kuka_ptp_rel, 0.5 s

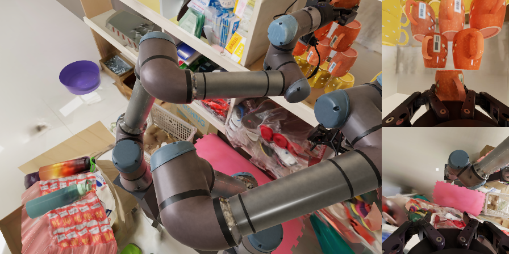R joints 45 -125 105 -70 -90 -45, 253 -344 1077, 0 0 -100, -1 100 0, 88. L joints 37 -66 71 -183 -65 -1, 683 -210 1312, 89 -46 -2, 46 89 -2, 72. Camera -248 -144 1723, 49 28 -82, 49 -87 0

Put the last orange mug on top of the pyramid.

L: PTP_REL {A1 -0.01, A2 0.27, A3 -1.31, A4 3.00, A5 0.78, A6 -0.46}
L: GRIP(31.4)
